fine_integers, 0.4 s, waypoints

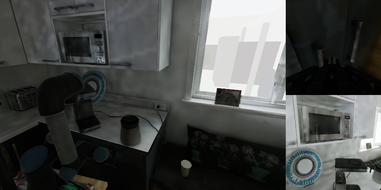R 361 -156 96, 65 38 -66, -71 0 -70, 1. Camera -304 -721 868, 87 35 -35, 37 -93 -1
36135,-15589,9562,-17626,15014,-3489,113

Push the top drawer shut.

36400,-15566,9556,-17593,14979,-3528,4
